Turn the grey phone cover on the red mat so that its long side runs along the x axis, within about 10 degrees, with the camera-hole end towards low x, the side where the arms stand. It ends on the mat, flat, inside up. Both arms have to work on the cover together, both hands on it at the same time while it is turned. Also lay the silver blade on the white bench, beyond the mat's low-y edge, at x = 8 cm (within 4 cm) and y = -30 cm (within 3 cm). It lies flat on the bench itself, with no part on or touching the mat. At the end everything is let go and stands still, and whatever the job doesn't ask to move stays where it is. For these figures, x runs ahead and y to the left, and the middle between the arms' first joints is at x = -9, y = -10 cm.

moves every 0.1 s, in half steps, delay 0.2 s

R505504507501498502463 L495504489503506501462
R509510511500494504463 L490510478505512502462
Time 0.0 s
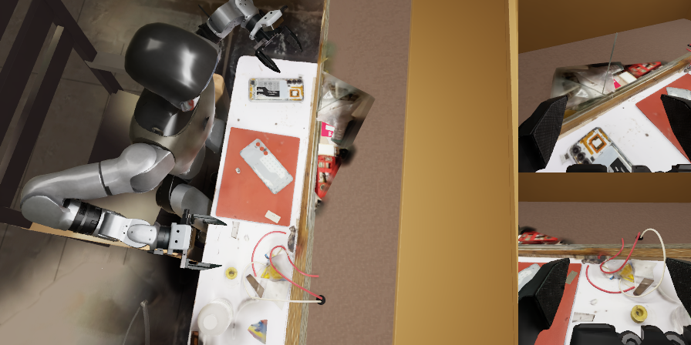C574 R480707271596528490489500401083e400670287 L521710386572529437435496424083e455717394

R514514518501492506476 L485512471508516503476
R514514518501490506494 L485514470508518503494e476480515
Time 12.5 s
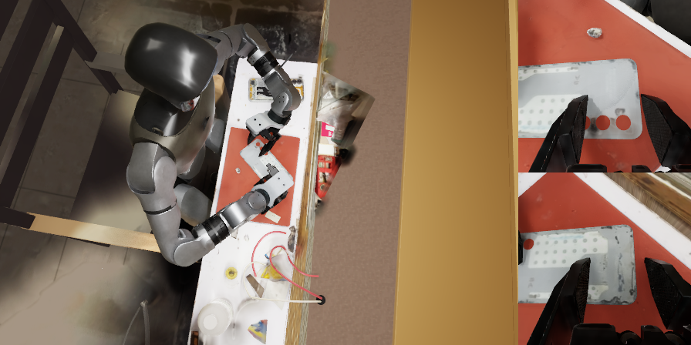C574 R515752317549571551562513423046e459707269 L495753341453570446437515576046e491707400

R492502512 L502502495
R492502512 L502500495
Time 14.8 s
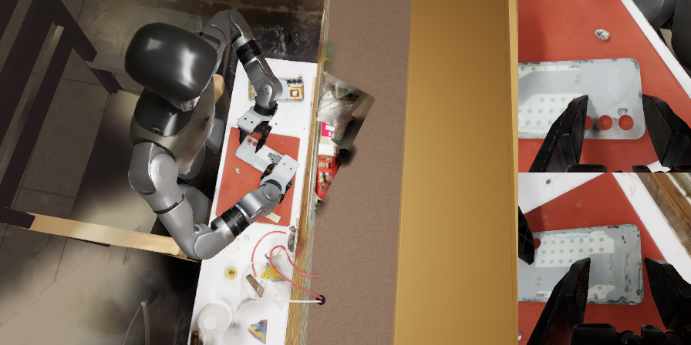C574 R516750326528571564584514448046e470704272 L491752342471571436415512552046e481703408

R501498513500486500500 L510490493495484493500
R503496512502486499500 L511492491495484493500
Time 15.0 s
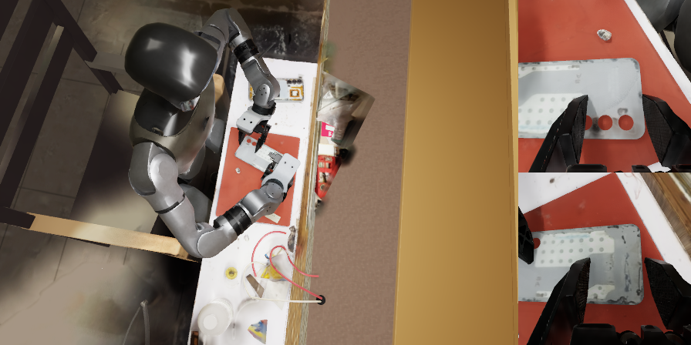C574 R516750327525571565586514451046e472704273 L491752342473571435413511548046e480703408

R503496512502486499500 L512492493495486493500
R503496512502486499500 L512492493496486495500
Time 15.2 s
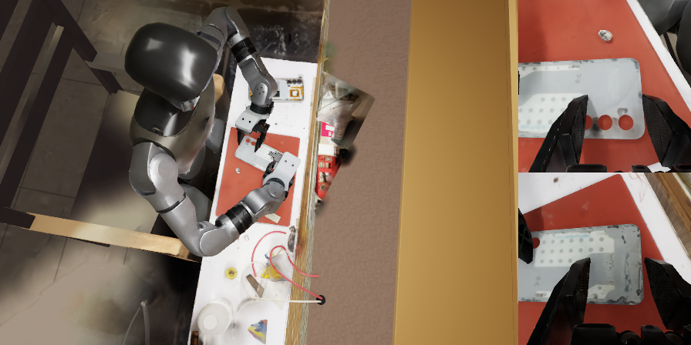C574 R516751328523571566588514455046e473703274 L491752341476571434411512544046e479703409

R501496513502486499500 L512492493496486495500
R502496514500486500500 L512492493495484493500
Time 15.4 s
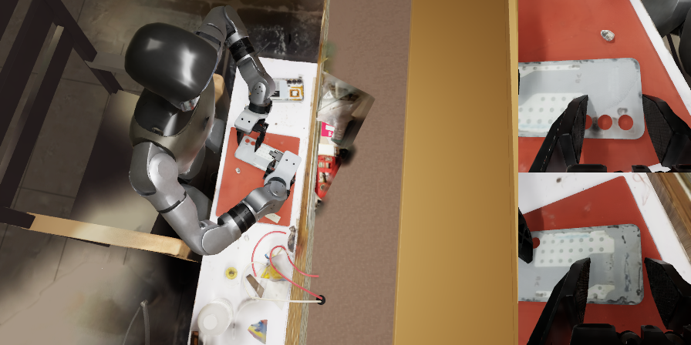C574 R517751329520571567589514458046e474703275 L491752341479571433410512541046e478702409

R502496514500484500500 L512492493495484493500
R501496513500484500500 L512492493497484493500
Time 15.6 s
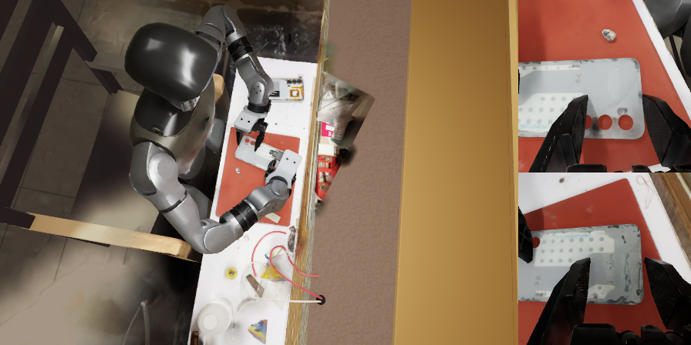C574 R517751330518571568591514461046e475703275 L491752342481571432408511538046e477702410

R501496513502484499500 L512492493497486493500
R500496509503490501500 L512492493497490493500
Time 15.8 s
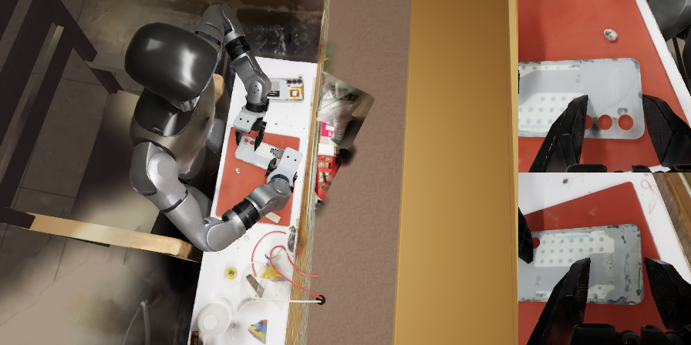C574 R517751331515571568592514464046e476702276 L490752342484571432407512534046e476702410

R500496504502494499500 L512492493495494493500
R500496504 L512492493495496493500
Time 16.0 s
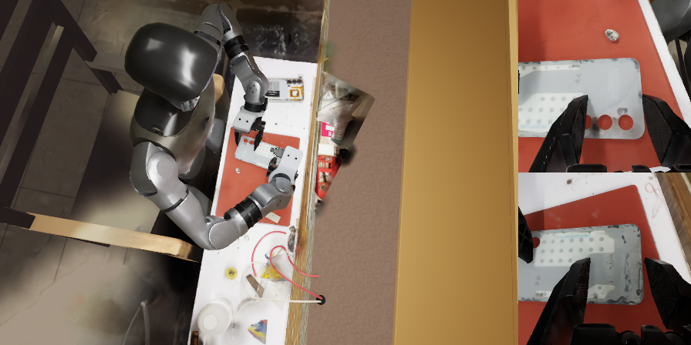C574 R517751332513571569593514467046e477702277 L490752342486571431406511531046e475701410

R500496504 L512492493496496495500
R499496503 L512492493496496495500
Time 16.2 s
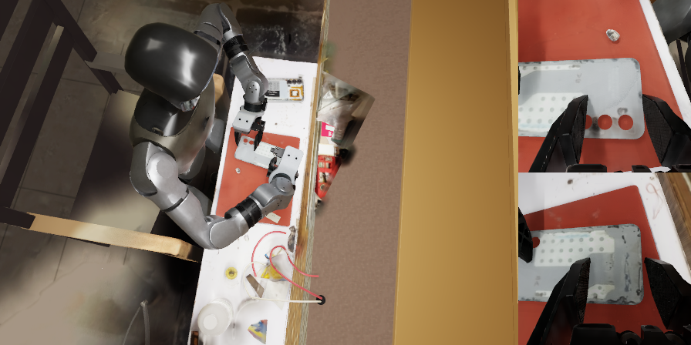C574 R518751332513571569594514468046e477702277 L490752342486571431406511531046e475701411

R499496503 L512494493497496493500
R499496503 L512494493497496493500
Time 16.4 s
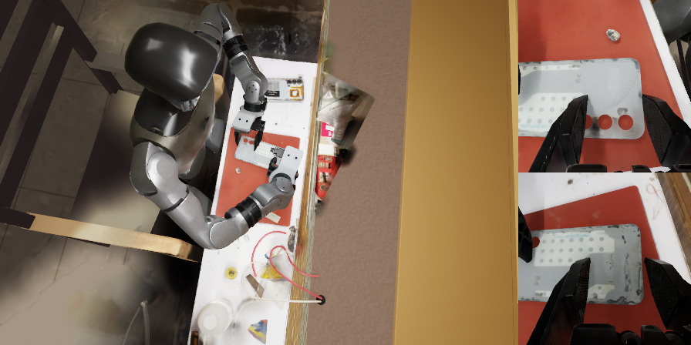C574 R518751332513571569594514468046e477702277 L490752342486571431405512531046e474701411

R499496503 L512494493497496493500
R499496503 L512492493496498495500
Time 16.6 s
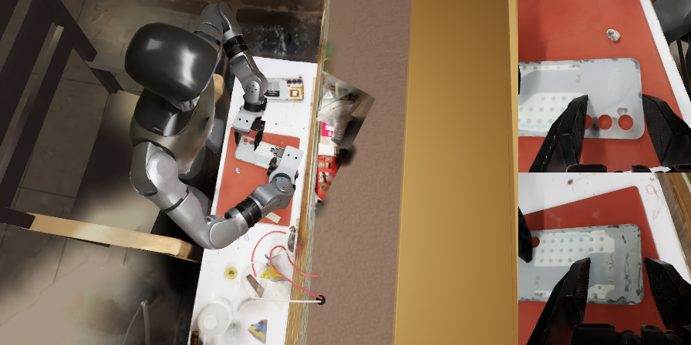C574 R518751332513571569594514468046e477702277 L490752341487571431405511530046e474701411

R499496503 L512494493496498495500
R499500503 L512498493496498495500
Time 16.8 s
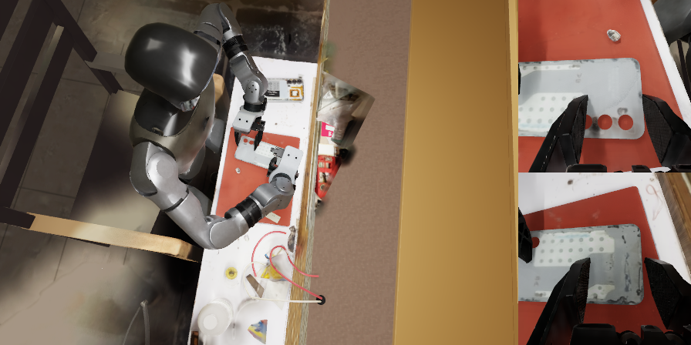C574 R518751332513571569594514468046e477702277 L490752341487571431405511530046e474701411

R499504503 L513504494495496493500
R503502503501496502518 L501500497497498493518
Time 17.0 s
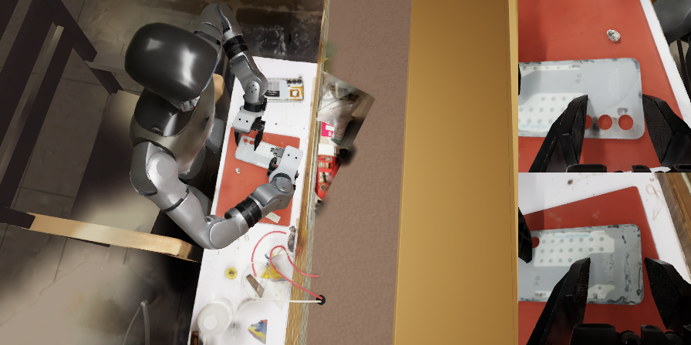C574 R518751332513571569594514468046e477702277 L490752341487571431405511530046e474701411

R507496501501496502518 L489494500498498494518
R515490495500500500510 L481486502498500496510
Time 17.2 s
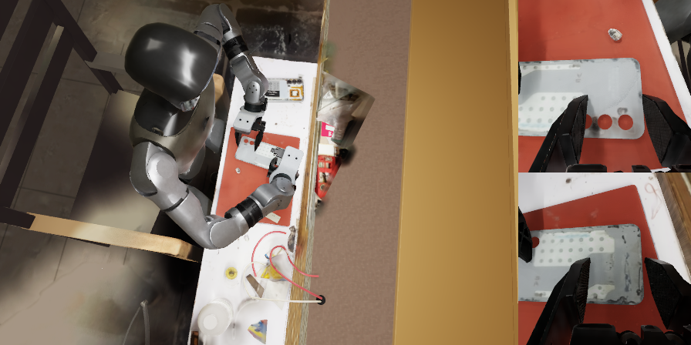C574 R517751332512571569594514469050e478702278 L491752341488571431405512529049e474702410

R526482489498504494500 L481482502
R526466489498504494500 L487470499
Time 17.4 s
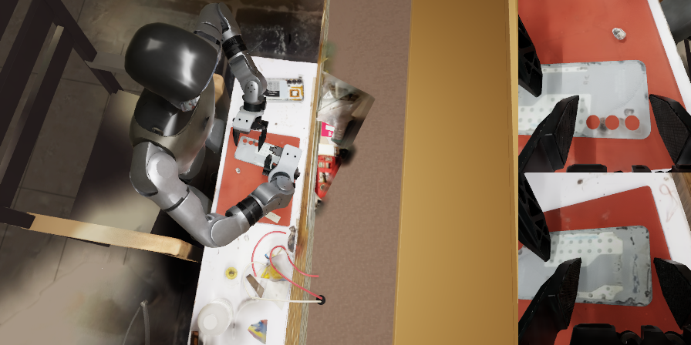C574 R516751334508570571594518472062e478703279 L491752341491571430405515528062e473701411

R525450492499504494500 L488458498
R519458489499508494473 L496462506495498504500
